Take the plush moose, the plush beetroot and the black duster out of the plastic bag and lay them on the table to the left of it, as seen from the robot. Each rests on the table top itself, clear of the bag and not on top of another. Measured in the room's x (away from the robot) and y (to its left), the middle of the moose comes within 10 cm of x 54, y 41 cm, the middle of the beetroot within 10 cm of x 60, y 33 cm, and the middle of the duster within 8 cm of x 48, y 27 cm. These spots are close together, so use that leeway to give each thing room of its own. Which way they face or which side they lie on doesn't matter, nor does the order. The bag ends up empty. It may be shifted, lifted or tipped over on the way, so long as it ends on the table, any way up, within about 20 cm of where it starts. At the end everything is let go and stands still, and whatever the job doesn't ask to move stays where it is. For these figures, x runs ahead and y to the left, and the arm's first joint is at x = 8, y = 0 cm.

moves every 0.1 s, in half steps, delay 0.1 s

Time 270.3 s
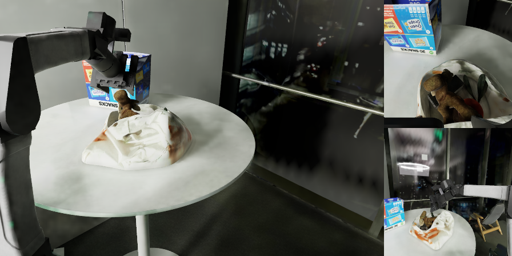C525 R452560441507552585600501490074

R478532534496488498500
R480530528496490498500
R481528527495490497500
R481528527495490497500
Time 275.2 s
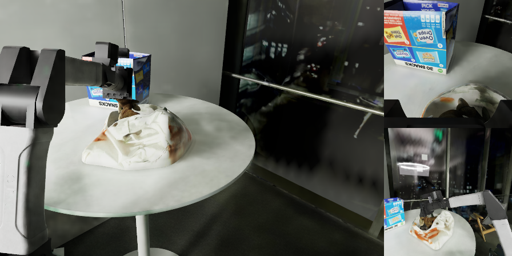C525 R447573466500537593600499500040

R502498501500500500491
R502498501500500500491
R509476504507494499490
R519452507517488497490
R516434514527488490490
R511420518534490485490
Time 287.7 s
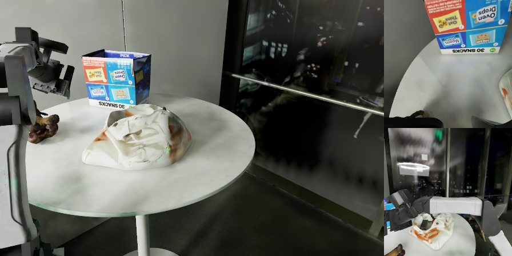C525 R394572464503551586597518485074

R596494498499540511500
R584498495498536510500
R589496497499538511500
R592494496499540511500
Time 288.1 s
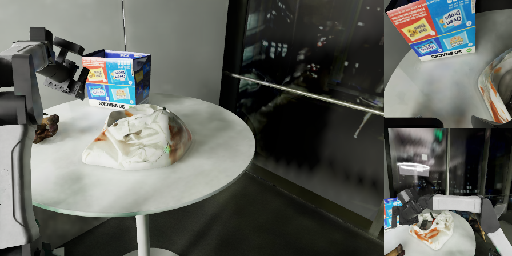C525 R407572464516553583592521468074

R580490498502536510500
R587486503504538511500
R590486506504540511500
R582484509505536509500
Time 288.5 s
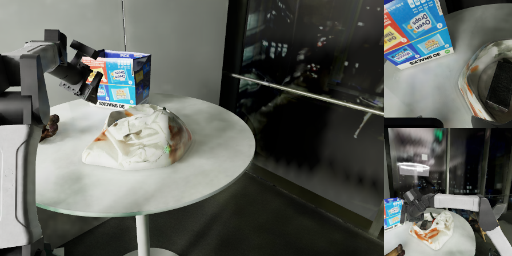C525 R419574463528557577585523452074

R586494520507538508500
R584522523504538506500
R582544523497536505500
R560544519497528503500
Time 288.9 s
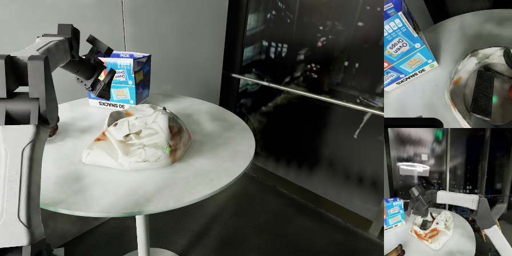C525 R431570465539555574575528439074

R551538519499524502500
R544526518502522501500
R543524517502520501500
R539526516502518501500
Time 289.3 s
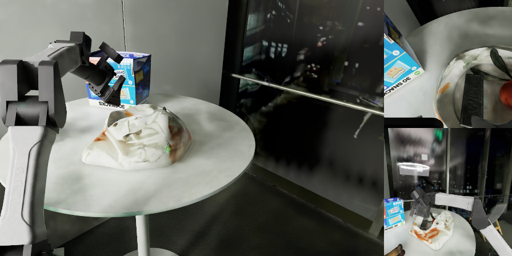C525 R438575467546556568568528432074

R540530514500516500500
R538528513500516500500
R531526514500514500500
R528522515500512500500
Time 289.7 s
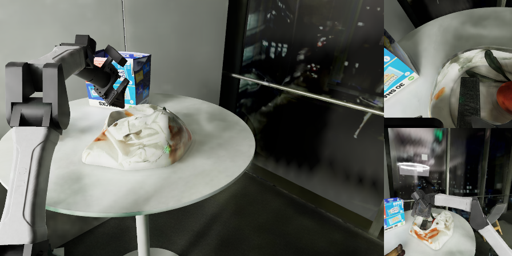C525 R442577468550556566564528428074

R527522513500512500500
R530522512500512500500
R524522509500510500500
R521520507500508500500
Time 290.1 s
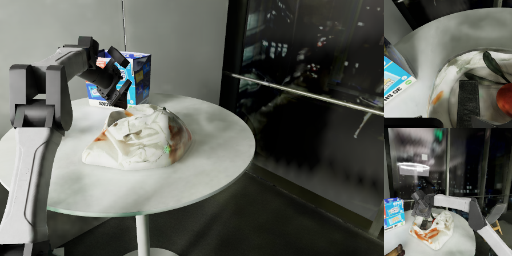C525 R445578469552556565561528426074

R516518508498508499500
R515520507497506501500
R514520509500506500500
R512518508500506500500
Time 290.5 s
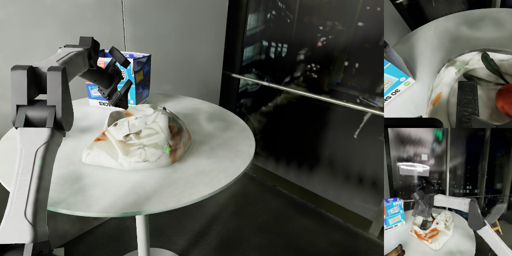C525 R445578469552556564561528426074

R511518505
R507516503
R504508502
hold
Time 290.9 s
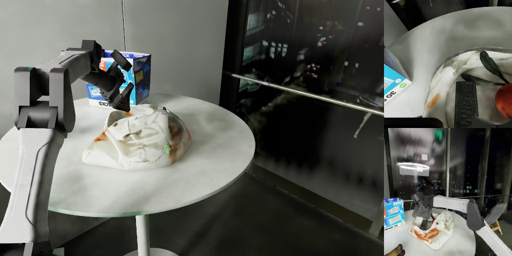C525 R447581470554557562559528424074

R500494500
R500494500
R500494500
R500496500
R500496500
R500496500
hold
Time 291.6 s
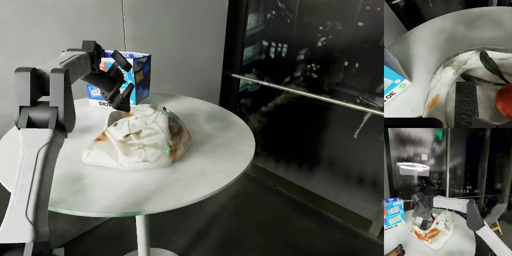C525 R447581470554556562559528424074

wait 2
R513524500493500501494
R527546499488500503494
R532564502483500503500
R522562501485498504500
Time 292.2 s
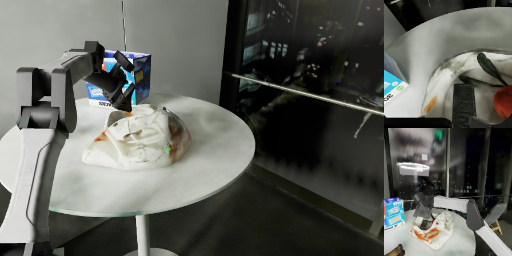C525 R450582470555557561557527423067

R511562501486496502500
R504552500486494502500
R503554499486492502500
R500560500483492503500
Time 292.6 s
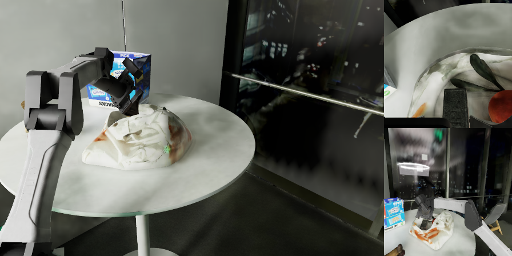C525 R455588470556560558555525421068

R501558498484492501500
R503552499486494502500
R503542497488494503500
R501540498488494501500
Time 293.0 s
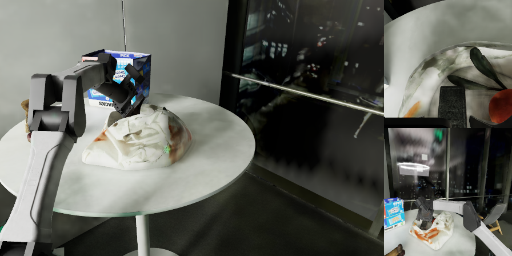C525 R456593470555562556556522420068

R501540498488494501500
R498536499488494501500
R496532498490494502500
R494526499492494503500
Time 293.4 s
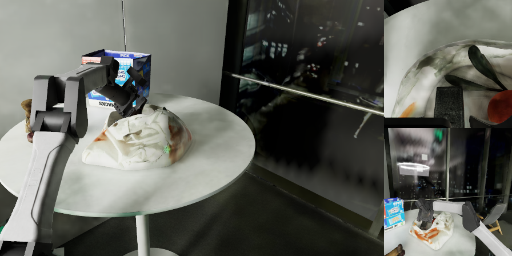C525 R457596470555564554556520420068

R494518499493494501500
R494518499493494501500
R494518499493494501500
R494516499495496502500
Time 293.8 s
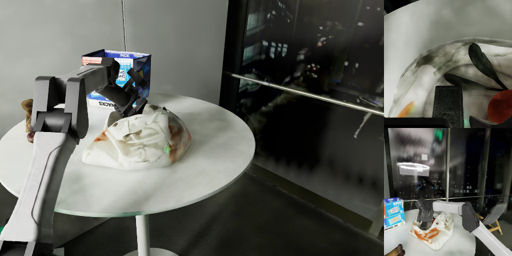C525 R457597470554565554557519420068

R496510500
hold
hold
hold
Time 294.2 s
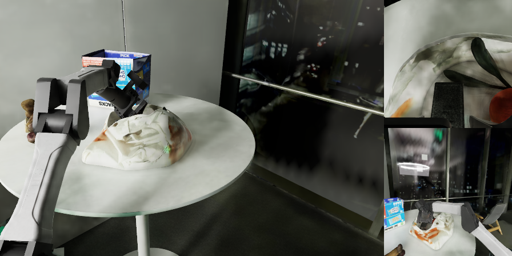C525 R456598470553566553558518420068

hold
hold
hold
R500500500501500498470
R500500500500500500470
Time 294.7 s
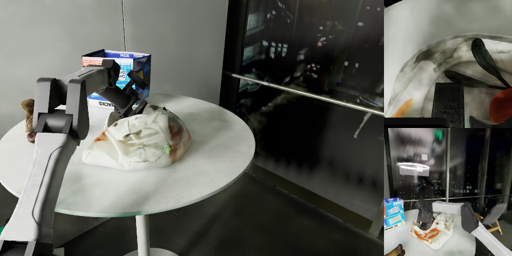C525 R456598470553566553558518420061

R500500500500500500484
R500500500500500500493
R500500500500500500493
R500500500500500500493
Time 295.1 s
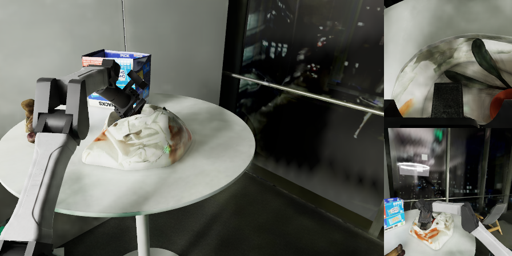C525 R456598470553566553558518420046

R498466510509492495490
R496430522517482492490
R479402497511474494504
R463382461502472496500
R449364428497472501500
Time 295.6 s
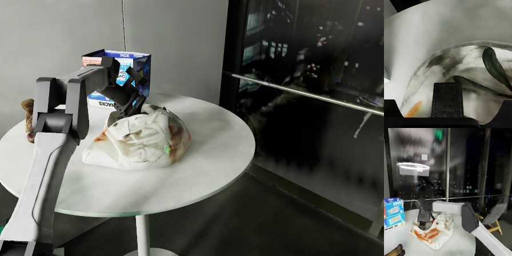C525 R455595472550564559564519425045

R442354416497474505500
R447390438500480504500
R461430471505486503500
R475462493505492503500
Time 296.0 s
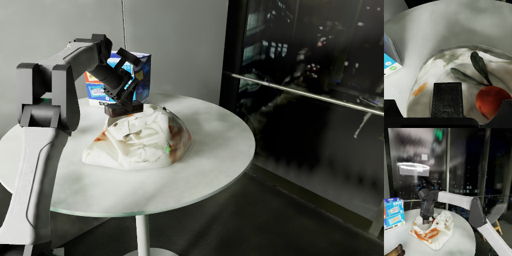C525 R449578461543567561571517432045

R485474493504496502500
R489472495506496501500
R487470499508496502500
R490472498506498501500
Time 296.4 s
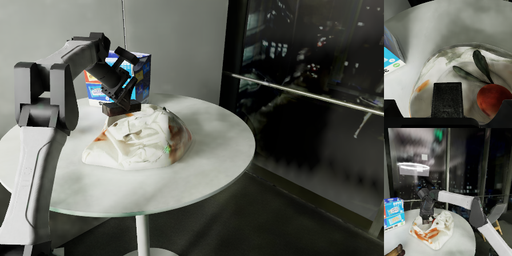C525 R449578461542568561572517432045

R492474494
R494478495
R498482495
R502486496
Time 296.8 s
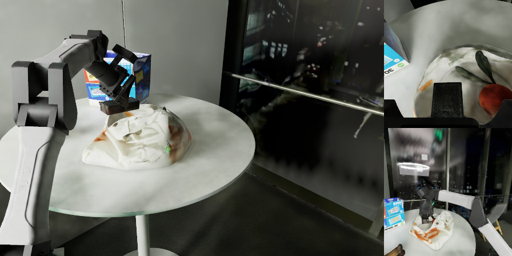C525 R447576460541567562573518434045

R501494498
hold
R502508501
R502510501
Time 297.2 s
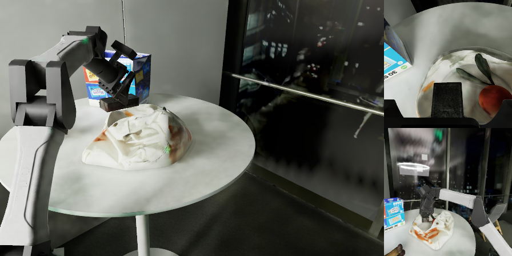C525 R447574460541566563573519434045

R502508501
R501508503
R501508503
R501508503
R501506503
R501508503
R475508488500486500500
R448508474500470500500
R446508464496470500500
R434494456498462499500
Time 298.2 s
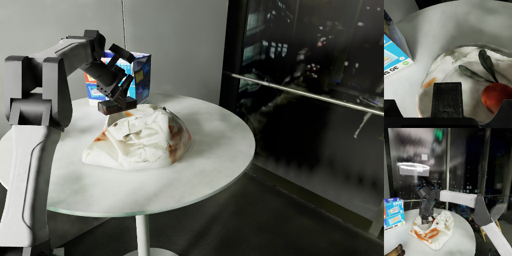C525 R444577459537566565576519438045

R428484456502456501500
R444488459498464499500
R436494457498458499500
R431500455500454500500
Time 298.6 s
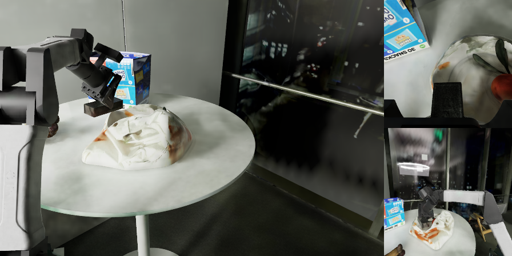C525 R434575454525566571585520452045

R443506456496462498500
R437506455498460499500
R431506455500458500500
R438510454498462499500
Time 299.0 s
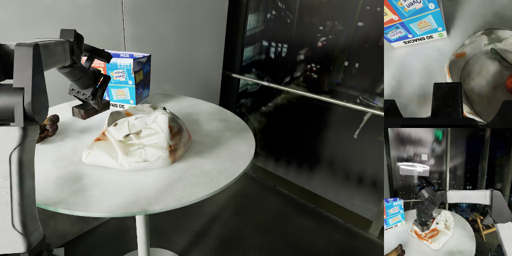C525 R426576449512566574593520468045

R439522452498468499500
R439538450501472498500
R440552444498474499500
R459542455496482498500
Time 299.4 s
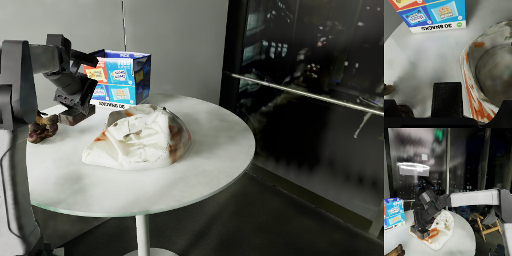C525 R414581442500565576597520483045

R468548459496488498500
R471552462501494498500
R472560456
R479552459
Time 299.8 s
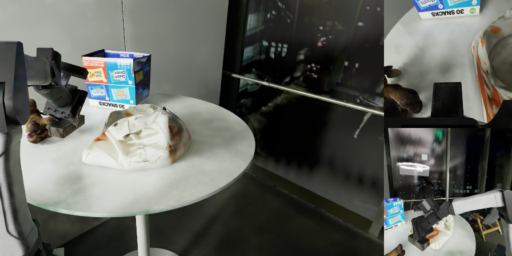C525 R409588438495566575597520489045

R492546470
R502536481
R504532482
R502530481
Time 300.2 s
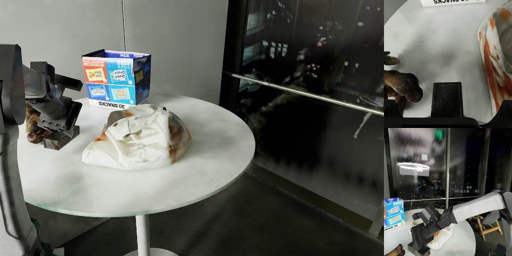C525 R406595435495566575598519490045

R502526481
R501524483
R503524484
R501526483
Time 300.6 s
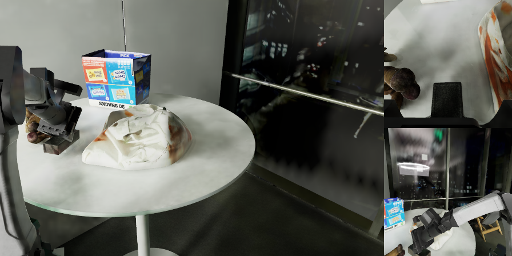C525 R405599434495566575598519490045

R501526483
R503524484
R503520484
R504516486
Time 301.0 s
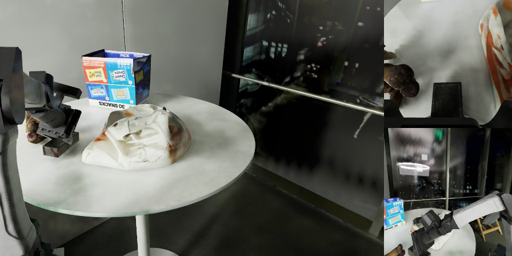C525 R405601434495566575598519490045

R504516486
R504514486
R504514486
R503510488
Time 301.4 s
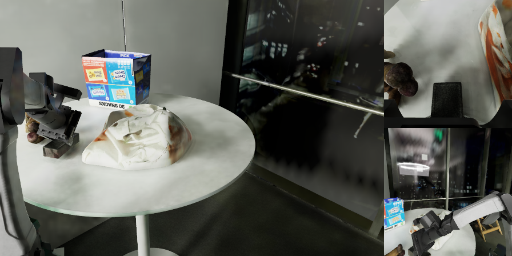C525 R405602433495566575598519489045

R503502495
R503500495
R502500496
hold
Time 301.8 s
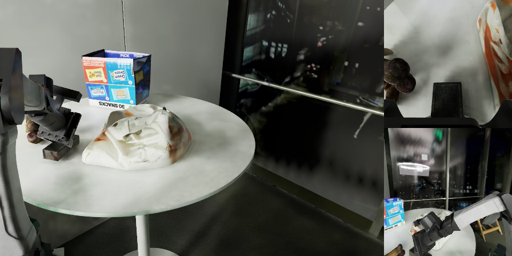C525 R406602432496566575598519489045

hold
hold
R500500500500500500518
R500500500499500502518
R500500500499500502512
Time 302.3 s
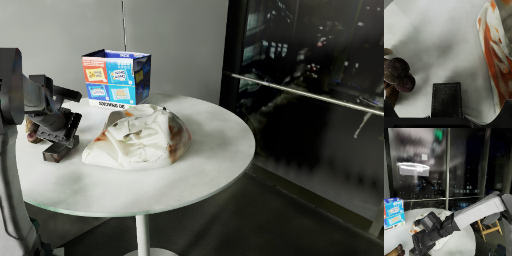C525 R406602432496566575598519489058

hold
hold
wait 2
R500450500
R502402501
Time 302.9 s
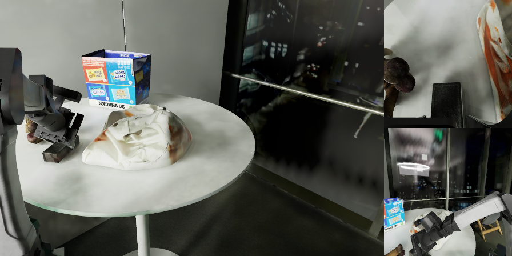C525 R406603430497569572598517488063

R524362529508502497500
R547336559520504494500
R568370562518504489500
R583416554510504483500
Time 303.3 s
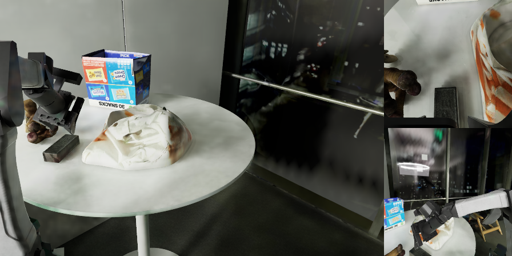C525 R411584433500568573598516485063

R584450548503504479500
R560474541499500482500
R561486544498502481500
R568490543497502479500
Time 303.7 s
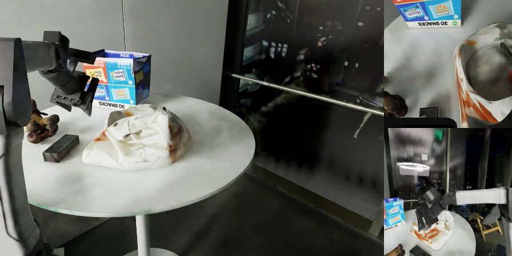C525 R421576437505567574598511483063

R580482550497504477500
R568484543498504479500
R570486543499504482500
R577490544498502481500
